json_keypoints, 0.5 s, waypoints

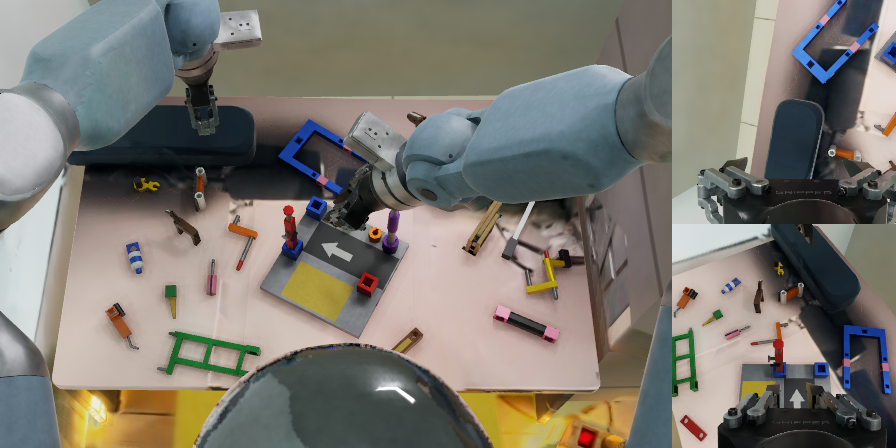R 519 -46 181, 28 39 -88, 82 -57 0, 28. L 714 114 196, 29 1 -96, -96 -5 -29, 104. Camera 5 8 1215, 43 -5 -90, -11 -99 0
{"right": {"points": [486.3, -92.6, 286.7, 499.5, -32.1, 181.1, 539.2, -59.9, 181.2]}, "left": {"points": [678.7, 112.7, 310.9, 654.6, 111.2, 178.1, 772.7, 116.9, 214.1]}}

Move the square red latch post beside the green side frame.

{"right": {"points": [480.9, -69.4, 242.2, 505.4, 8.0, 150.6, 544.8, -19.2, 150.7]}, "left": {"points": [678.5, 112.7, 310.8, 654.4, 111.2, 178.0, 772.5, 116.9, 214.1]}}
